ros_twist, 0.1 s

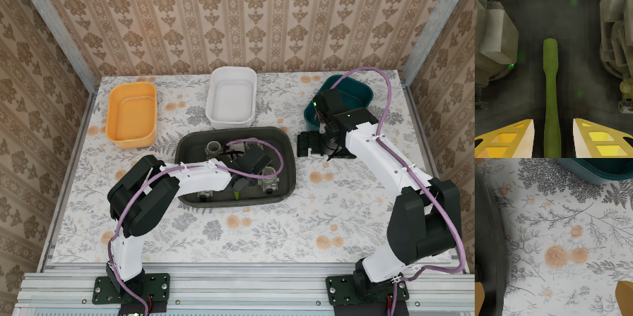R 337 -211 144, 33 3 -94, -2 -100 -4, 93. L 336 35 25, 56 9 -82, 10 -99 -4, 29. Camera -154 -19 956, 50 4 -86, 1 -100 -5

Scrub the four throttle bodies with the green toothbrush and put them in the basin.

right_twist: {linear: {x: 0.000, y: 0.000, z: 0.000}, angular: {x: 0.00, y: 0.00, z: 0.00}}
right_gripper: {position: 0.094}
left_twist: {linear: {x: 0.000, y: 0.000, z: 0.000}, angular: {x: 0.00, y: 0.00, z: 0.00}}
left_gripper: {position: 0.030}
